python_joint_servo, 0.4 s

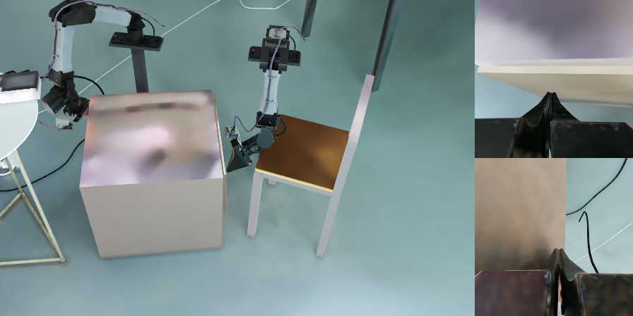R joints -28 148 79 -31 0 -19, 265 -442 413, -17 8 -98, -17 -98 -5, 0. L joints 0 158 75 34 54 60, 471 169 416, 39 -81 -44, -92 -31 -25, 0. Camera 1708 303 1802, -68 -6 -73, -12 99 4
right.servo_j([-0.493, 2.587, 1.372, -0.546, 0.008, -0.327])
right.gripper.move(0.000)
left.servo_j([0.005, 2.758, 1.302, 0.596, 0.939, 1.040])
left.gripper.move(0.000)

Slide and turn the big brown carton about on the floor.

right.servo_j([-0.482, 2.576, 1.332, -0.597, -0.042, -0.296])
left.servo_j([-0.043, 2.767, 1.332, 0.618, 1.048, 1.038])
